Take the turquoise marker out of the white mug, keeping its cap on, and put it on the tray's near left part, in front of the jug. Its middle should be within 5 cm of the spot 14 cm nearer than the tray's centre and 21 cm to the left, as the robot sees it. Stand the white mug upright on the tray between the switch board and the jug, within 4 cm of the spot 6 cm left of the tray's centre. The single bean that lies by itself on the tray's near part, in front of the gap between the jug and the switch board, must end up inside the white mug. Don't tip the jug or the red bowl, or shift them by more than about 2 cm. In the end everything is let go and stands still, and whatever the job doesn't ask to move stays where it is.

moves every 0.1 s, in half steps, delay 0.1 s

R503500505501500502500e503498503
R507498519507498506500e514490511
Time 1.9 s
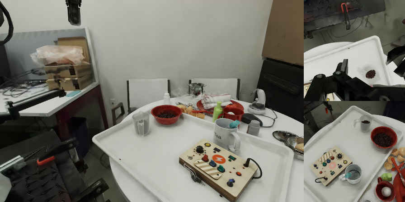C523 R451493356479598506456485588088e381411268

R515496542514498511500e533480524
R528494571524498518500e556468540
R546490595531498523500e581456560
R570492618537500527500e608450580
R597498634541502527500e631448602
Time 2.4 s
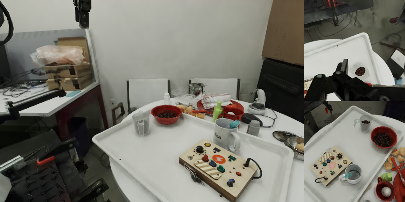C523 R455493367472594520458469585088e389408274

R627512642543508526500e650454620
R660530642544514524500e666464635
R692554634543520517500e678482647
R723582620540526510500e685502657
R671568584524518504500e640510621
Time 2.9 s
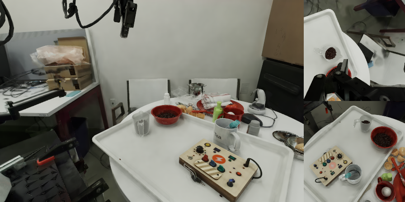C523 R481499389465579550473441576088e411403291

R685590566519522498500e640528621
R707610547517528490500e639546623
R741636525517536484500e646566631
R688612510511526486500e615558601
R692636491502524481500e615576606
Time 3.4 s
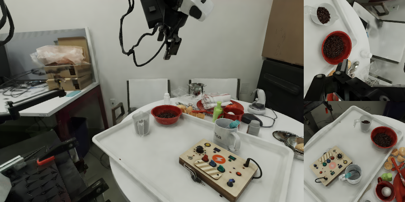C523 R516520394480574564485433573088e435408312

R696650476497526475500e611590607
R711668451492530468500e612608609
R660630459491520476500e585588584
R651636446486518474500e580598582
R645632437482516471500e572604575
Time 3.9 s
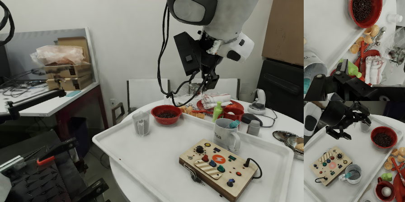C523 R545546385500579562489439578088e452423327

R646632421479518468500e569610572
R634630414477514469500e562612566
R614614418478512472500e553604557
R592588437481508478500e541588545
R568558462485504483500e526564532
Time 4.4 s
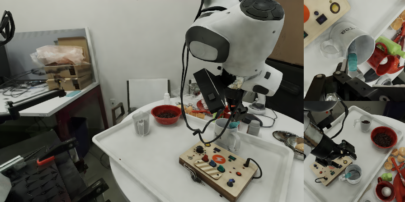C523 R564569368519584550489451586088e462437337

R547526487491500486500e514540520
R533506500496500491500
R525496506498500492500
R521492503499500494500
R519494502
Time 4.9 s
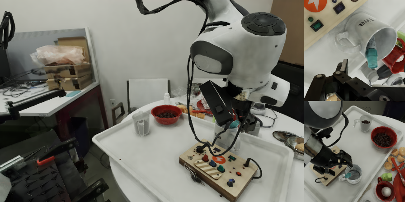C523 R568573366522585547487455588088e465443340

R516496501
R514498502
R510500502
R504502500
hold
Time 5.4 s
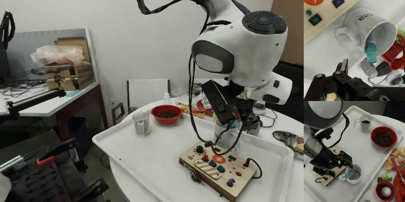C523 R570572366524585547487455588088e465444340

hold
hold
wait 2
R501512506500504500500
R504524514500508500500
R505530515500508500500
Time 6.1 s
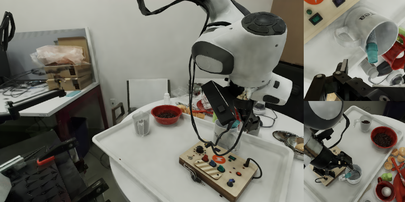C523 R571573366525585547488455588088e465445340

R503532516
R503524512
R503514507
R504506505503502501460
R504502505503502501460
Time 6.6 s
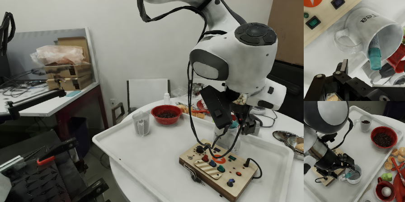C523 R571577368525585546489456589086e465448342

R502500504503502501460
R501500502503502501460
R501502502503502501460
R502502499501502502460
R502500499501502502460
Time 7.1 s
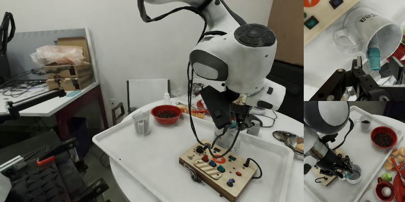C523 R571577368526585546489455589039e466448342

R502498499501500502461
R500500500501500502470
R498500501500500500479
R497500499498500501482
R497500499498500501482
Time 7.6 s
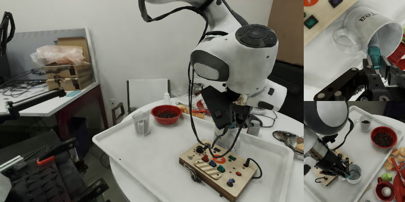C523 R571577368526585546490454588018e466448342

R497500499498500501482
hold
hold
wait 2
R505464491
R512428483
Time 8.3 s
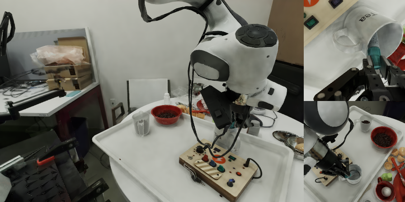C523 R571577368525585546490455589018e466447341

R518392476
R519368474
R512358473
R499362474506498504490
R483404482507498506490
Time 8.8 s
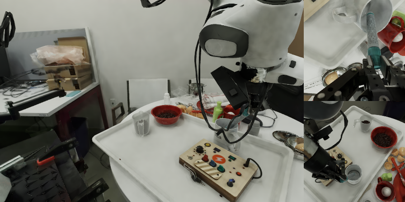C523 R580557363528585544490458590018e463440338

R472444491505498506490
R465480496505498506490
R464498499503498507490
R467502500503496507490
R471498500503496505490
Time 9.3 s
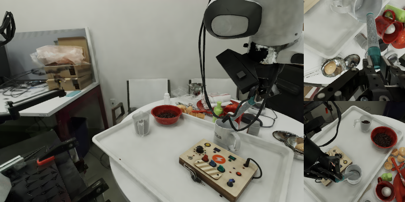C523 R579551362527585545490456589018e461435336

R478492501
R485490500
R491490500
R496492500
hold
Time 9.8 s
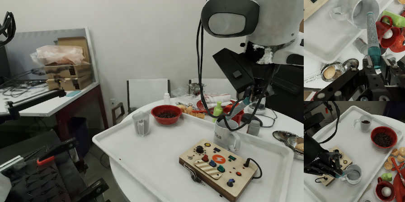C523 R576550362525585546490455589018e460434336

hold
R502504499
R504504500
R504504500
R504504500
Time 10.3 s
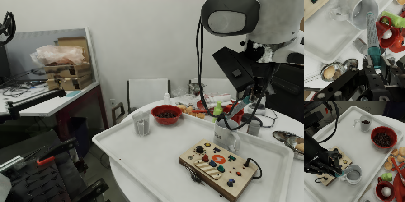C523 R576550362525585546490455589018e460433335

R504504500
R504504500
R504504500
R504504500
R504504500
R504504500
R504504500
R504504500
R504502500
R505500502
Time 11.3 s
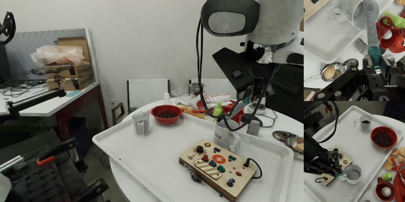C523 R576550362525585546489455589018e460433335

R505500502
R505498502
R505498502
R505500502
hold
hold
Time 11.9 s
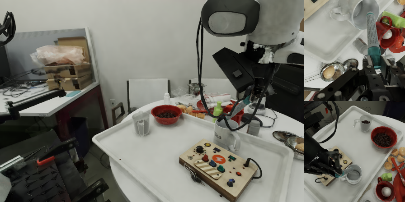C523 R576550362525585546489455589018e460434336

hold
hold
hold
hold
hold
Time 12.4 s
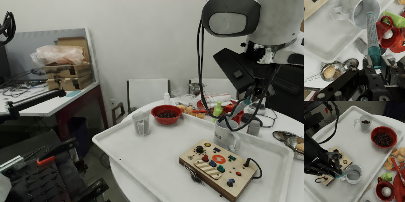C523 R576550362525585546489455589018e460434336

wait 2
R469502499503504507490
R439506497507508515490
R417508497507510521490
R394510494509510524490
R381506495512510525490
R377504497512510525490
R373508497512512525490
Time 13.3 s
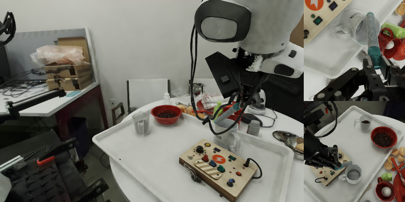C523 R565556361518586548500452588018e458431335

R371510498513512527490
R373514497513512527490
R373516497513512527490
R375518496513512527490
R375518496511512528490
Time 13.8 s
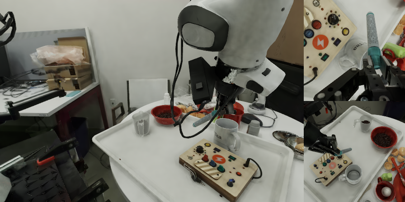C523 R547561360508585552512448584018e455427333

R375518496511514528490
R375518496511514528490
R377516497512514525490
R377516495512512525490
R377516495513512527490
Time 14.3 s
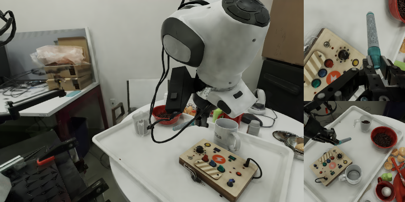C523 R530568359499583556526446580018e454425332

R378516495511512528490
R380516494511514528490
R382516493511514528490
R385516494510514526490
R387516493512516525490
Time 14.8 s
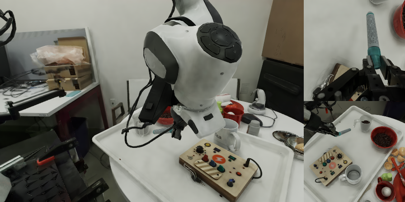C523 R512575359490579560538448576018e453425332

R387518493511516528490
R396516493510514526490
R397520497510512526490
R398526503510514526490
R414524505507512521490
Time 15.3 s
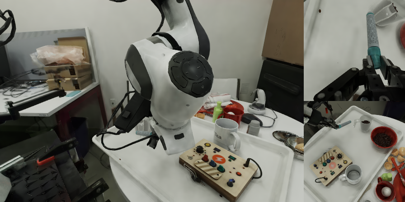C523 R497579359484574565550449570018e454426332

R415530513506512523490
R414532520506510523490
R427526518505510520490
R429530526504510522490
R429532537505512524490
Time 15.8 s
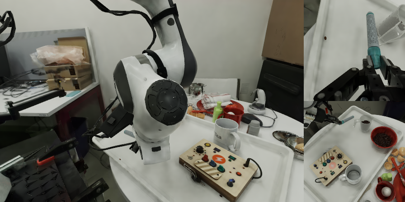C523 R484585364479569570559452565018e456430335

R440526532504512522490
R442530538503510521490
R451530536503508516490
R456530538502508514490
R460528534500506513490
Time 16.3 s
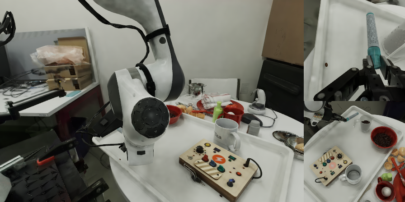C523 R474590374475563574567456560018e457435339

R468522521499506512490
R474522514498504510490
R477522508499504507490
R480522505498502505490
R479522503496502506490
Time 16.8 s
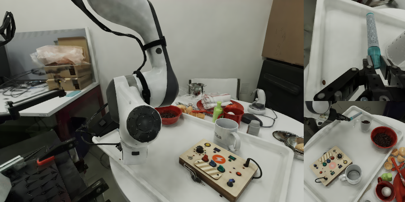C523 R470594379474561575569458558018e458438342

R481522498
R485522496
R486524493
R487522491
R487516491
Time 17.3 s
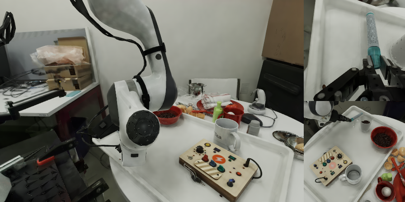C523 R470597380474561575570459558018e459441344

R489512490
R489506490
R489504490
R488502488
R488502488
R488502488
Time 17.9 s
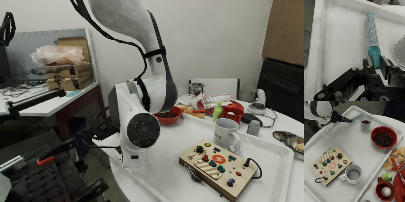C523 R469598380474562574570459559018e460442344

R489500490
R490498493
R493496494
R497496497
R500496500
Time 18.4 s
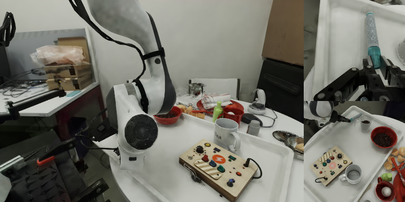C523 R468599379473562574570460559018e459443345

R503496501
R503496501
R503496501
R503496501
R501496502
R501496502
R501496502
R501496502
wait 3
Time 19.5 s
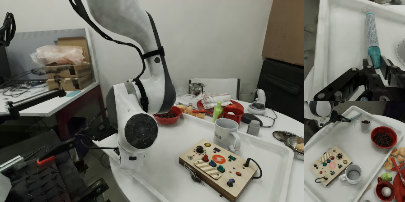C523 R468599379474562574571460559018e459442345

hold
hold
R499500498500500500523
R499500498500500500523
R500500500500500500523
R500500500500500500515
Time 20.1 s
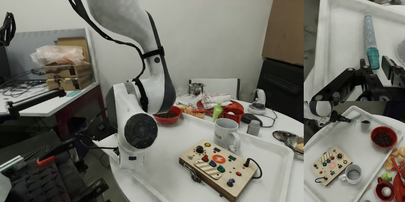C523 R468599379473562574571460559030e459442345

R500500500499500498507
hold
hold
hold
hold
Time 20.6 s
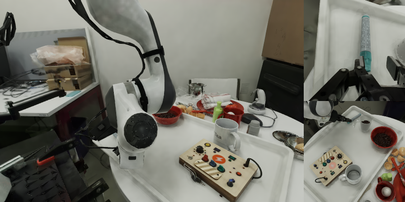C523 R468598379474562574571460559041e459442345

hold
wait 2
R508472488
R516442477499496498500
R530426475497488493500
R541416474492480488500
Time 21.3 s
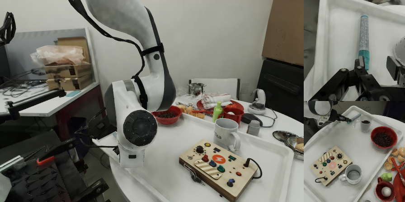C523 R470595377474563573569459560041e457438343

R558420487488472484500
R567426498484466481500
R573436506482464480500
R580444511480462481500
R563464508484472485500
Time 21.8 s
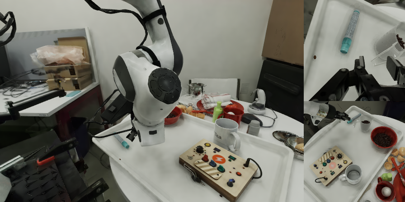C523 R482581376471572563551456574041e451427337

R568474508484472485500
R574480503482470484500
R564488501483472488500
R575488505483470486505
R582490506481468482505
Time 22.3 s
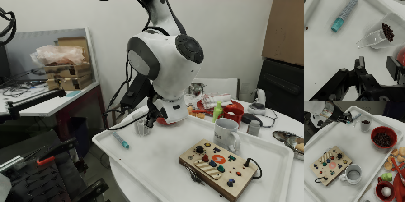C523 R493576378470579553534457583042e448425336

R570496503483474486500
R578500506482472484500
R586508504480470485500
R575514500481474487500
R585520503478470486500
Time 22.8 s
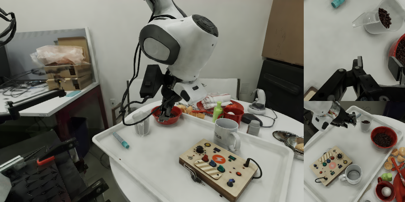C523 R507571380473586542514460591046e447426338

R591526502476468482500
R580528501478472486500
R587530502477470484500
R593530501475468483500
R581530500477470484500
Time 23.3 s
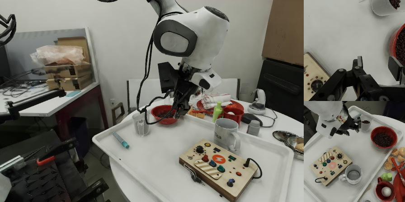C523 R519570381477592532497466594046e449430342

R589530503476468482500
R596532502474466481500
R584530501477468484500
R591530502476466482504
R595530500476464480500
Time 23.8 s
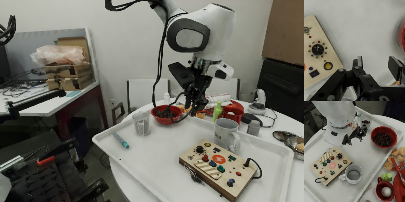C523 R533571383484596521479476595046e451436346

R585530498477468484500
R589530501476466482500
R589530501476464482500
R584530501477466484500
R577528500479472488500
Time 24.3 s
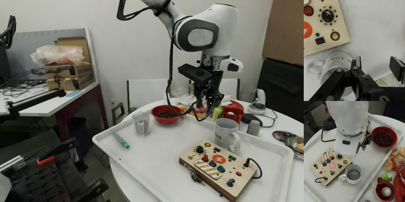C523 R549571384494599510460488591051e454444350

R569528497481476491500
R560528496484480494500
R550528494486484498500
R543526493487486500500
R538526491487486501500
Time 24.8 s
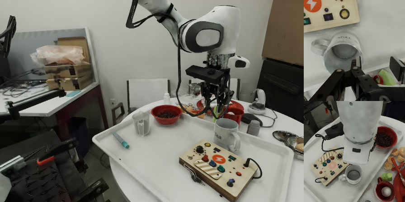C523 R558572385500600506453495588051e457450352

R532524492487486501500
R527524492488488503500
R525524493488488503500
R520524491486488504500
R515524489487488506500
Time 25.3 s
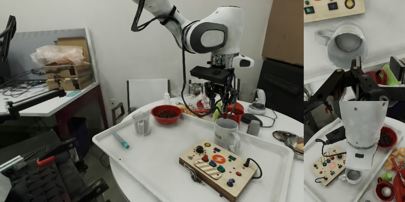C523 R562572386502600505451497587051e458453352

R510524489489490505500
R506524489489490505500
R504522489489492505500
R504522489489492505500
R506518493491492504500
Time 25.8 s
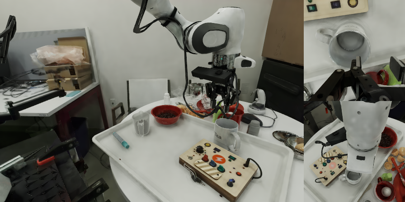C523 R562574385501600502449499586051e459455352

R508512498495494503500
R506502504
R505496506
R503492505
R499494503
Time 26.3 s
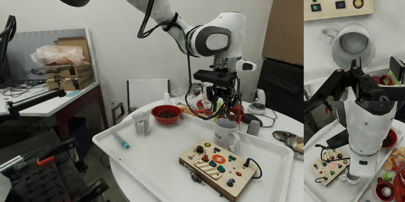C523 R564576385500600499447500585051e461458353

R497496499
R495498498
R495498498
R495498498
R496498500
R496498500
R496498500
R495498498
R496498500
R496498500
R496498500
R496498500
R496498500
R496498502
R496498502
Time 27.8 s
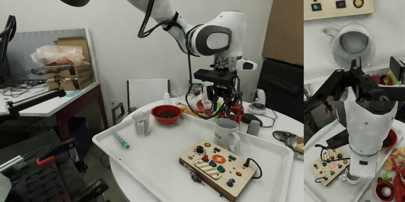C523 R564575384500600499447500585051e461458353

R497498503
R497500503
hold
hold
R494522496
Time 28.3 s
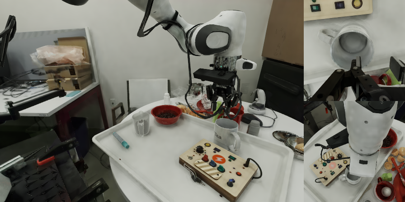C523 R563575385499600500447500585051e461457353

R490544492
R491560491
R497570495
R507564497
R515556500
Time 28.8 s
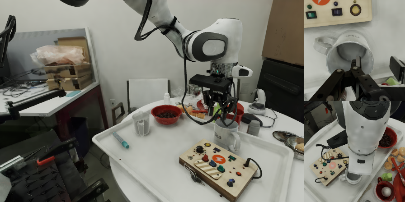C523 R560581383498600499447500585051e460458353

R518540501
R521526503
R522516505503500497460
R523514507503500497460
R523514507503500497460
